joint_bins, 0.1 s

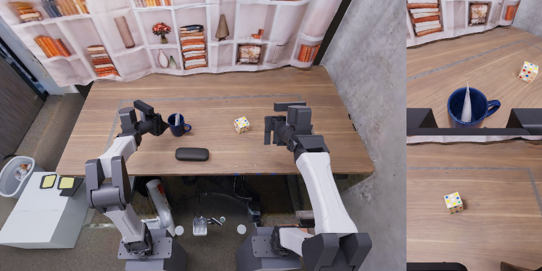R joints 0 72 72 -41 -1 -1, 338 -251 235, 75 1 -66, 2 -100 0, 74. L joints 7 104 67 8 45 13, 482 196 139, 70 -62 -34, -62 -77 14, 28. Camera -105 7 913, 56 2 -83, -1 -100 -3

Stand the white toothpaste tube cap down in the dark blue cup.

128 128 128 128 128 128 254 130 126 129 121 129 131 95
